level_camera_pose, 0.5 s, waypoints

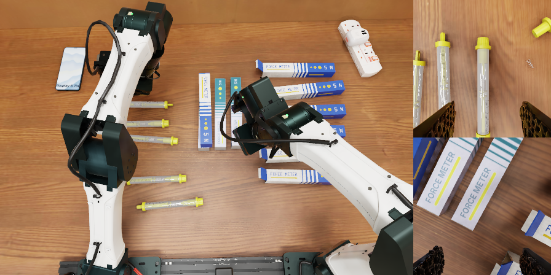R 103 693 254, -14 95 29, 87 -2 49, 59. L -202 667 384, -43 90 5, 1 -5 100, 50. Camera 801, -1 94 34, 100 1 0
R526673314486595529587498549059 L449667346457590505501495600050

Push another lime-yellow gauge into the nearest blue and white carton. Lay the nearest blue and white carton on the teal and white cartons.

R559670298460590516537499593060 L462667346459590510502490599050
